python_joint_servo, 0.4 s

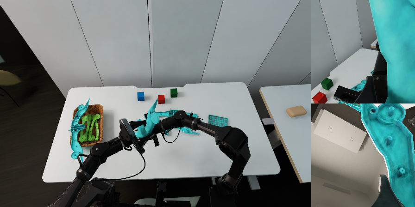R joints 40 104 -70 87 52 39, 219 125 285, -16 94 -30, -86 -28 -42, 37. L joints -25 48 -33 -92 35 102, 194 76 394, 49 -86 -14, -87 -48 -8, 63. Camera -147 49 1095, 56 -2 -83, -6 -100 -2
right.servo_j([0.694, 1.813, -1.221, 1.518, 0.906, 0.684])
right.gripper.move(0.037)
left.servo_j([-0.436, 0.829, -0.580, -1.612, 0.618, 1.786])
left.gripper.move(0.063)

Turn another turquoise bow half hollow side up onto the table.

right.servo_j([0.695, 1.808, -1.220, 1.519, 0.893, 0.683])
right.gripper.move(0.000)
left.servo_j([-0.260, 0.702, -0.581, -1.394, 0.768, 1.573])
